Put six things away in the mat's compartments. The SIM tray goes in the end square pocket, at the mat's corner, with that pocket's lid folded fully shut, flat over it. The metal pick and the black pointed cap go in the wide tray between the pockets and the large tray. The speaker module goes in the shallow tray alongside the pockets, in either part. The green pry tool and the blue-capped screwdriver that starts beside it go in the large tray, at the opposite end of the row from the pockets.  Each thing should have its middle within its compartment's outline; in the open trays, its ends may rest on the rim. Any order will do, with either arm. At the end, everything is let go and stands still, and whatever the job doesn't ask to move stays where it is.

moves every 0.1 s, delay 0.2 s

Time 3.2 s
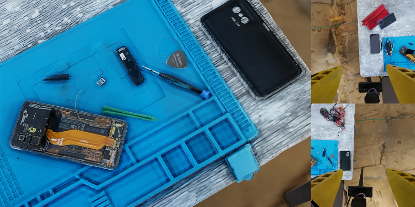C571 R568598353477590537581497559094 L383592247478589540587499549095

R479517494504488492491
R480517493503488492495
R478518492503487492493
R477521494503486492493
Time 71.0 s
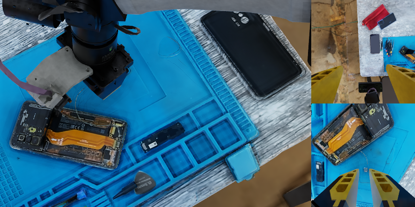C571 R477659313487598488429499570022 L383592247478589540587499549095

R507502510
R507502509502500497500
R508502509502501497500
R507501509502501497500
R506501507
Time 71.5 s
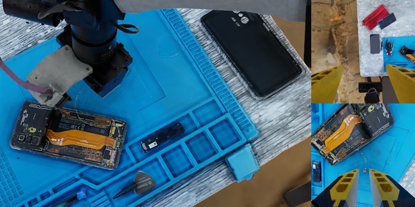C571 R477659313487598488429499570022 L383592247478589540587499549095

R506501504
R504501501
R503501499
R502500499
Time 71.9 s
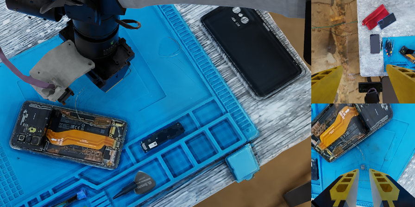C571 R478659316488599490429499571022 L383592247478589540587499549095

hold
hold
hold
R501505499
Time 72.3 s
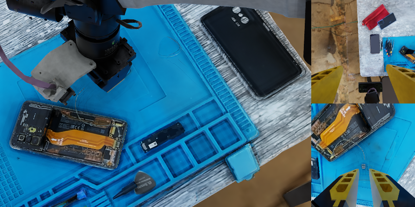C571 R479659315489599490429499571022 L383592247478589540587499549095

R502510499500501501500
R502515499
R499513500
R494506502500501504500
R495510501500501503500
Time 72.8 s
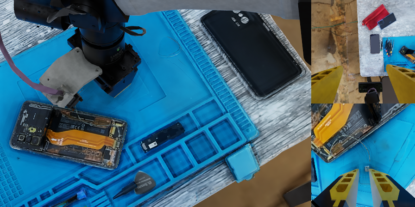C571 R481664315492599489429502571022 L383592247478589540587499549095

R495510501
R495509501
R495509501
R495509501
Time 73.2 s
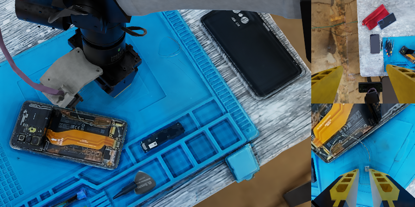C571 R481664315491599489429501571022 L383592247478589540587499549095

R495509501500501502495
R495509501500501502495
R496509501500501502492
R497509500500501501493
R498509499500500501494
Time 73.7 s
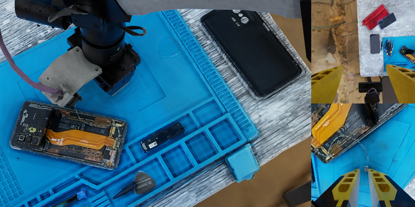C571 R480664316490599490430500571015 L383592247478589540587499549095

R499509498
R500499498
R501488498
R501479498499501500495
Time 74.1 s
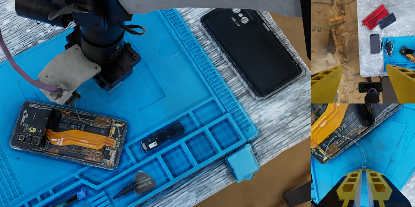C571 R479664316489599490430499571009 L383592247478589540587499549095

R500470499499501500495
R499473499
R500480498
R503490496
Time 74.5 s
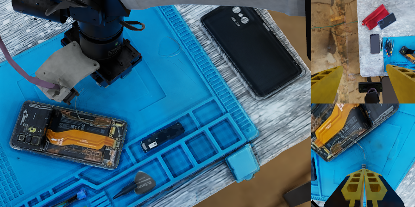C571 R478659316487599490430498571000 L383592247478589540587499549095

R500500500500500500500
R500500500
hold
hold
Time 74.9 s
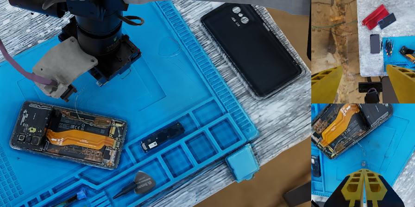C571 R479658316489599490430499571000 L383592247478589540587499549095

R499497500
R498496500
R499496500
R499496500
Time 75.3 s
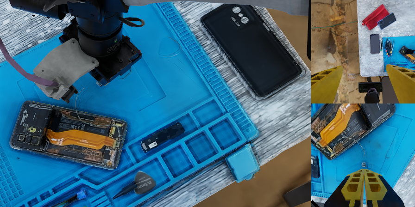C571 R479659316489599490430499571000 L383592247478589540587499549095

R499496500
R499494500
R499494500
R499494500
